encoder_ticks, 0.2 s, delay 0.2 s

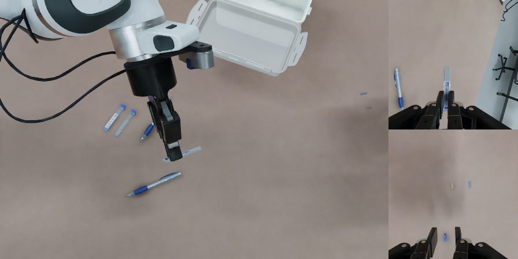R joints 40 3 -32 -152 -2 157 -86, 436 -485 73, 6 -5 -100, 99 10 6, 29. L joints 3 38 -57 -111 -13 117 22, 255 26 173, -66 -24 -71, -65 -29 71, 10. Camera 0 -3 799, 43 -1 -90, 0 -100 1
2499,2084,1689,321,2028,3830,1067,29,2083,2475,1400,789,1899,3374,2299,10

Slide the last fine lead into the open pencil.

2522,1986,1742,254,1806,3863,1310,29,2083,2475,1400,789,1899,3374,2299,9
